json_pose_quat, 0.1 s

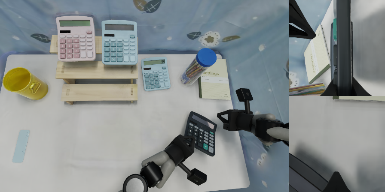R 400 -307 84, 36 26 -90, 0 -96 -28, 0. L 318 -172 100, 39 -79 -48, -44 30 -85, 11. Camera 328 37 649, 28 -9 -96, -7 -99 8
{"right": {"position": [0.400, -0.307, 0.084], "rotation": [0.140, -0.973, 0.024, -0.180], "gripper": 0.000}, "left": {"position": [0.318, -0.172, 0.100], "rotation": [0.049, -0.304, 0.804, -0.509], "gripper": 0.011}}

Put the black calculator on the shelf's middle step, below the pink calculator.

{"right": {"position": [0.405, -0.308, 0.092], "rotation": [0.137, -0.973, 0.032, -0.182]}, "left": {"position": [0.318, -0.147, 0.107], "rotation": [0.059, -0.316, 0.796, -0.513], "gripper": 0.000}}
